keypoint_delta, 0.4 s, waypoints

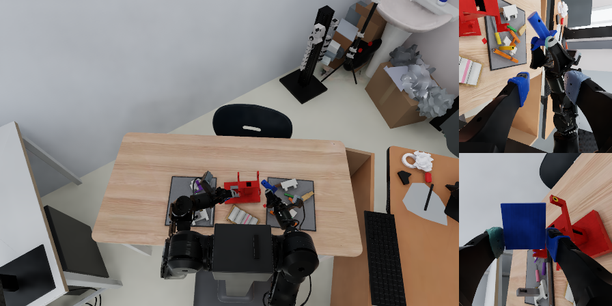R 148 1040 371, -36 18 91, 46 89 1, 40. L -14 964 338, 86 41 31, 45 -89 -5, 37. Camera 1246, -2 88 47, 100 2 0

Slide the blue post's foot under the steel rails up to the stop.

R461517477502465491460395501 L519505504500495498508489497
